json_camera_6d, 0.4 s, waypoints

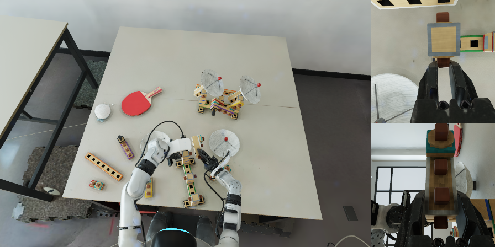R 61 130 977, -67 -66 35, -1 48 88, 31. L -29 147 965, 47 33 82, 21 86 -47, 13. Camera 1050, 1 -47 -88
{"right": {"position": [0.061, 0.130, 0.977], "rotation": [0.746, -0.579, 0.330, -0.013, 0.482, 0.876], "gripper": 0.031}, "left": {"position": [-0.029, 0.147, 0.965], "rotation": [0.857, -0.389, -0.339, 0.206, 0.860, -0.467], "gripper": 0.013}}

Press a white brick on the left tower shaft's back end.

{"right": {"position": [0.056, 0.130, 0.977], "rotation": [0.746, -0.579, 0.330, -0.013, 0.482, 0.876], "gripper": 0.000}, "left": {"position": [-0.029, 0.149, 0.967], "rotation": [0.862, -0.386, -0.330, 0.206, 0.859, -0.468], "gripper": 0.000}}
